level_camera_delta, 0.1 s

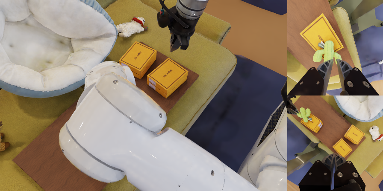R 98 682 630, -21 98 0, -6 -1 100, 0. L -125 832 371, -16 98 -7, 43 0 -90, 10. Camera 974, 0 83 55, 100 0 0

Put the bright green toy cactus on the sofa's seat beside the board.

R500500500 L502498504500502500540
